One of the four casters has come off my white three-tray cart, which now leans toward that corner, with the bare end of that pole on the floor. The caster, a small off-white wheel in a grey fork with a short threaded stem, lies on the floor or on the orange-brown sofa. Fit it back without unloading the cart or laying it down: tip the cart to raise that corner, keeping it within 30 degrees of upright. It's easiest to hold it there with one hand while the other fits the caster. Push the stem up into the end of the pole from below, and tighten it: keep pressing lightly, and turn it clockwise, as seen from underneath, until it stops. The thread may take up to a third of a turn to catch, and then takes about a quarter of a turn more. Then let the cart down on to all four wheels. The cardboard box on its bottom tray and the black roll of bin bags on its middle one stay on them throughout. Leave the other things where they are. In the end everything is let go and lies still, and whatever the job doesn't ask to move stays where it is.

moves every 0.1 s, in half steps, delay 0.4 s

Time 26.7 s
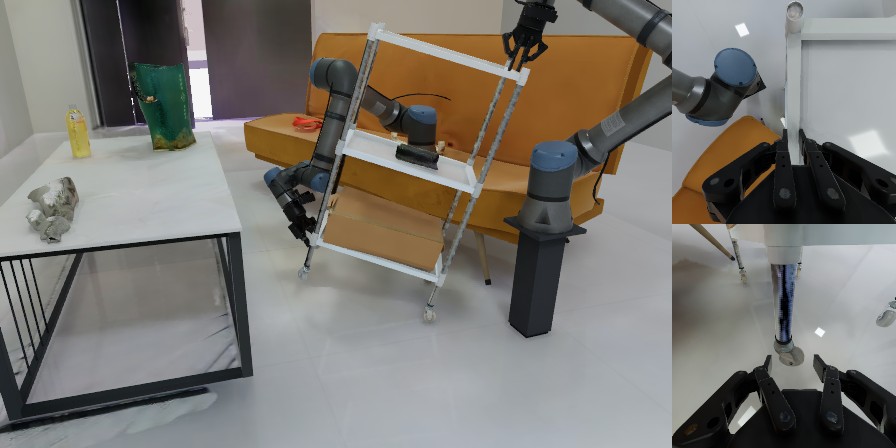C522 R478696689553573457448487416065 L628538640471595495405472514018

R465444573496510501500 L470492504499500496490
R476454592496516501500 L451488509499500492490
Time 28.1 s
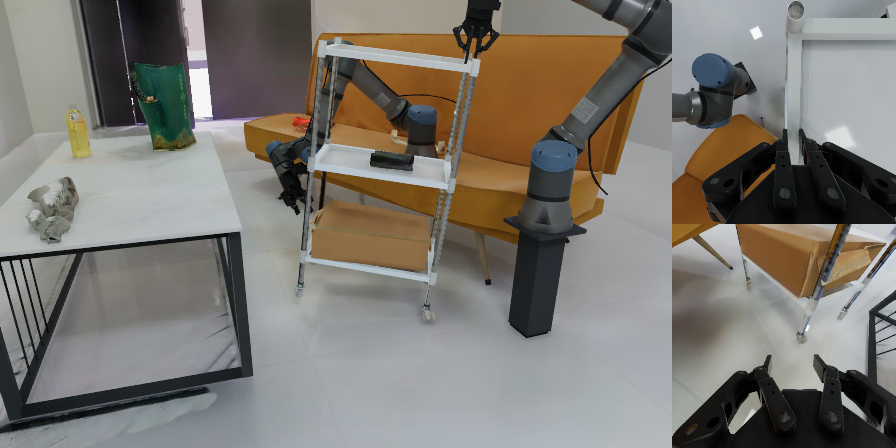C522 R467678724542570443432482429065 L595532645487599492402488514018

L446502507499500490490
L460502505499500492490
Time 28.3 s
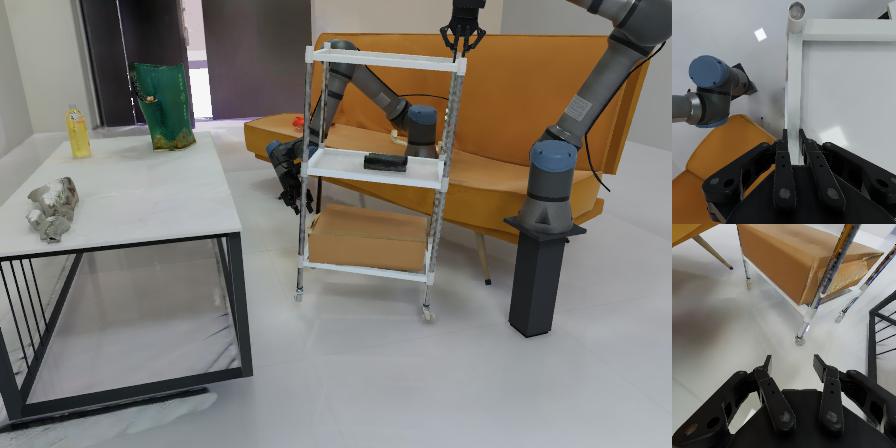C522 R467678724542570443432482429065 L587532646491599491401493515018

L466502503
L482502500
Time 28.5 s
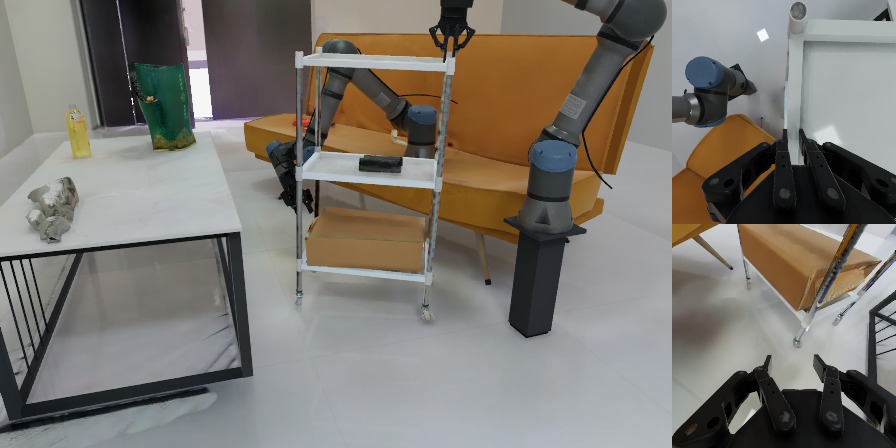C522 R467678724542570443432482429065 L579532647495599491401496515018

L490502499
hold
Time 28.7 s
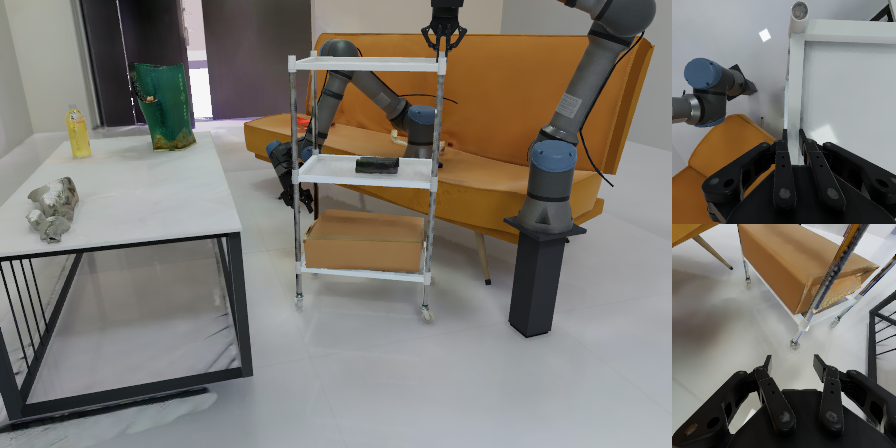C522 R467678724542570443432482429065 L575532648497600491401499515019

hold
hold
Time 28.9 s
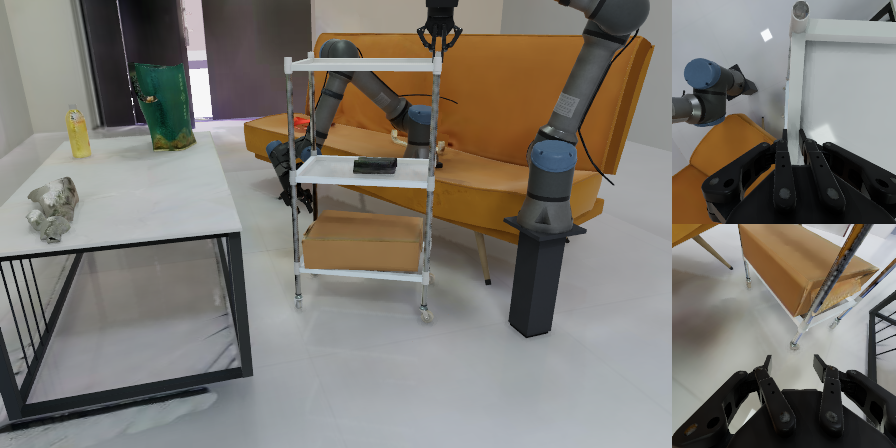C522 R467678724542570443432482429065 L573532648498600491401500515019

hold
hold
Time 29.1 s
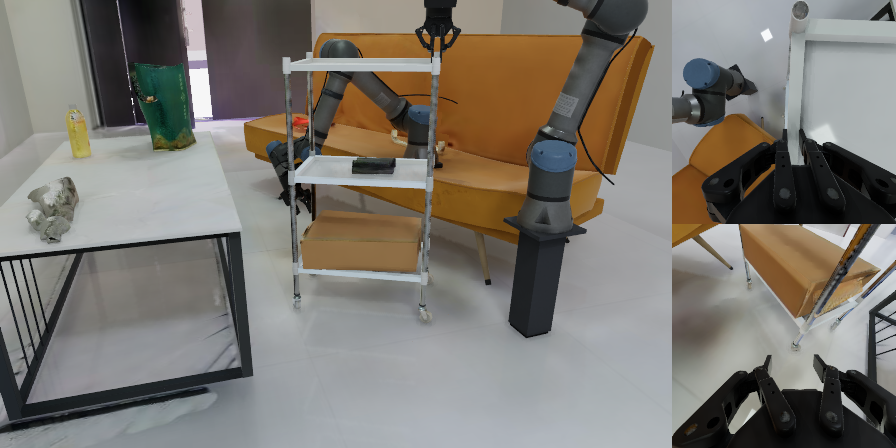C522 R467678724542570443432482429065 L573532648498600491401500515019

hold
L498500500500500500534
L498498500500500500534
L498468502500500500534
L501438506500500500524
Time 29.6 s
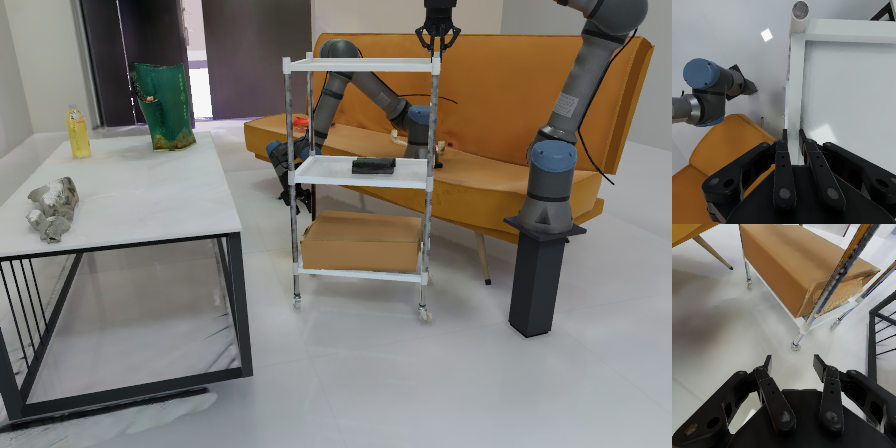C522 R467678724542570443432482429065 L573532648498600491401500515019

L501418508500500500512
L501420510
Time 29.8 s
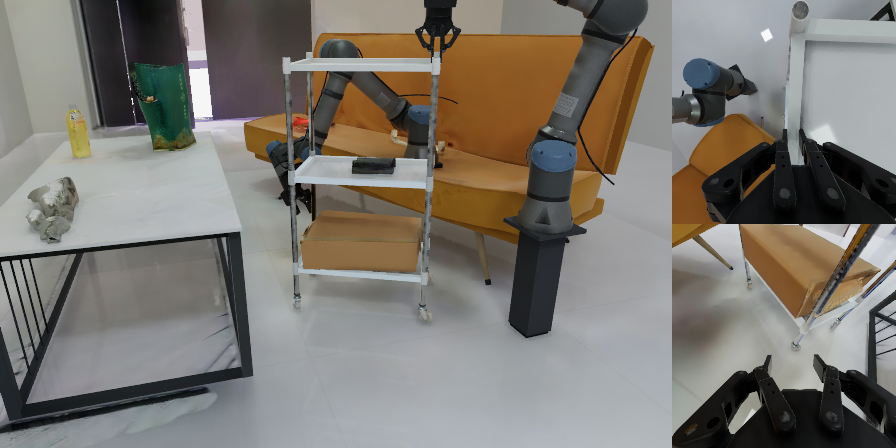C522 R467678724542570443432482429065 L573532648498600490401500515028

L501422508
L501420508
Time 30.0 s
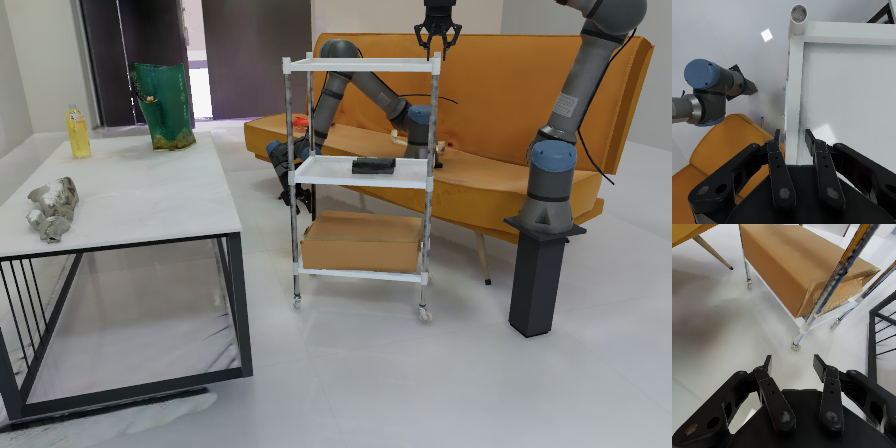C522 R467678724542570443432482429065 L572529648498600491401500515046

L503450506
L503478504
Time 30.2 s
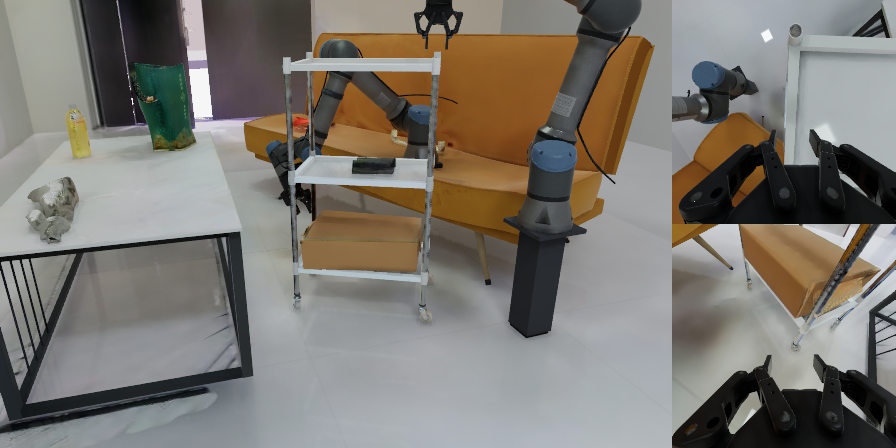C522 R467678724542570443432482429065 L573521649498600491401500515052

hold
hold
